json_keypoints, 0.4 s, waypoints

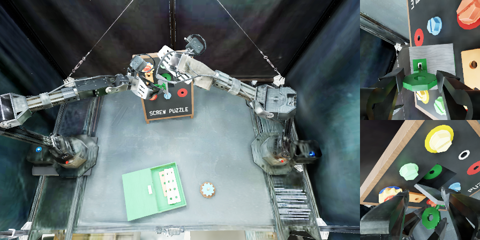R 257 8 327, 61 19 -77, -46 -71 -54, 40. L 218 66 250, 37 -74 -56, 75 60 -28, 40. Camera -286 -20 962, 44 -1 -90, -1 -100 0
{"right": {"points": [183.7, -14.5, 418.9, 271.1, 29.1, 343.0, 243.4, -13.5, 310.5]}, "left": {"points": [173.0, 154.1, 317.9, 240.2, 83.7, 241.7, 195.6, 48.0, 258.6]}}

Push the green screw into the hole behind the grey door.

{"right": {"points": [166.4, 9.3, 388.9, 262.8, 57.2, 327.9, 250.6, 5.8, 298.3]}, "left": {"points": [192.2, 185.1, 308.7, 231.4, 89.5, 246.8, 215.1, 80.3, 254.0]}}
